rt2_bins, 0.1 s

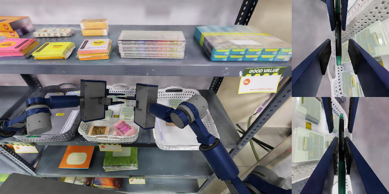R 555 148 132, 65 62 -45, 56 1 83, 9. L 559 195 126, 67 -60 -45, -56 0 -83, 30. Base. Head 10 42. Camera 115 11 552, 74 11 -67, 15 -99 0

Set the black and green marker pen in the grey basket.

0 128 128 128 128 128 128 255 128 128 128 128 128 128 255 128 128 128 128 128
